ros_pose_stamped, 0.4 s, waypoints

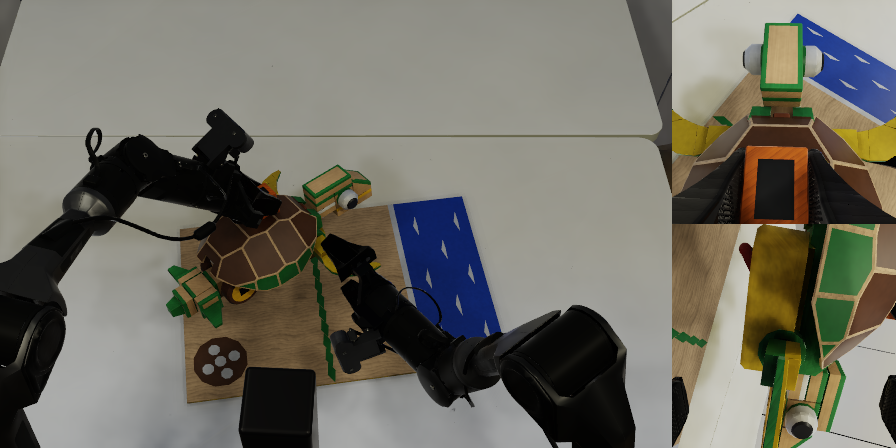R 355 -6 136, 75 64 -18, 4 24 97, 98. L 414 100 207, 36 -62 -70, -75 -64 18, 28. Camera -239 -34 1082, 58 3 -82, 6 -100 0
right_pose: {position: {x: 0.3546, y: -0.0061, z: 0.1360}, orientation: {x: 0.268, y: 0.722, z: 0.557, w: 0.312}}
right_gripper: {position: 0.0984}
left_pose: {position: {x: 0.4143, y: 0.1001, z: 0.2065}, orientation: {x: 0.850, y: -0.354, z: 0.312, w: 0.234}}
left_gripper: {position: 0.0279}

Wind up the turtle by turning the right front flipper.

right_pose: {position: {x: 0.3595, y: -0.0032, z: 0.1348}, orientation: {x: 0.444, y: 0.623, z: 0.628, w: 0.142}}
right_gripper: {position: 0.0995}
left_pose: {position: {x: 0.4133, y: 0.0994, z: 0.2085}, orientation: {x: 0.848, y: -0.356, z: 0.316, w: 0.232}}
left_gripper: {position: 0.0000}
